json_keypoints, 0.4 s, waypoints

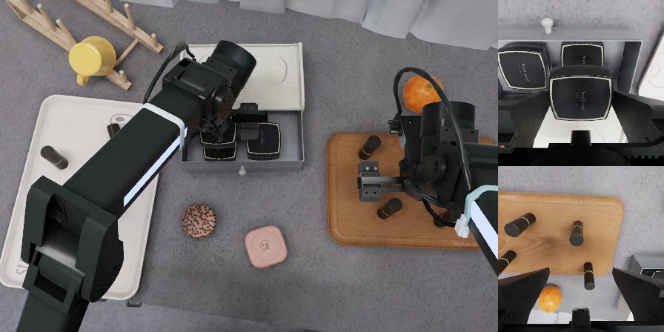R 346 -294 153, 19 -1 -98, 2 100 -1, 89. L 466 4 106, 18 -2 -98, 1 100 -1, 67. Camera 159 -41 890, 29 -1 -96, -2 -100 0
{"right": {"points": [322.9, -292.8, 271.1, 344.8, -348.4, 153.7, 346.7, -239.7, 152.9]}, "left": {"points": [444.7, 6.3, 224.3, 466.3, 48.0, 105.6, 465.3, -39.2, 106.8]}}

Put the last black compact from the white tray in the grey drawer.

{"right": {"points": [322.8, -292.6, 271.7, 345.2, -348.0, 154.1, 347.0, -238.6, 153.8]}, "left": {"points": [445.8, 5.9, 226.8, 470.3, 43.6, 109.4, 470.0, -31.2, 109.1]}}
